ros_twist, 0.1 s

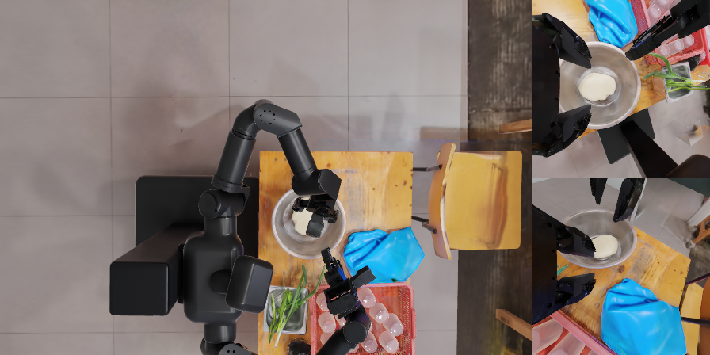R 378 16 136, -4 48 -88, 56 -72 -41, 39. L 304 161 157, -12 -36 -93, -95 31 0, 82. Camera 133 337 1996, 0 -2 -100, 100 1 0

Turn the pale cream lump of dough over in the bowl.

right_twist: {linear: {x: -0.001, y: -0.009, z: 0.023}, angular: {x: 0.00, y: 0.00, z: 0.00}}
right_gripper: {position: 0.040}
left_twist: {linear: {x: 0.000, y: 0.000, z: 0.000}, angular: {x: 0.00, y: 0.00, z: 0.00}}
left_gripper: {position: 0.082}
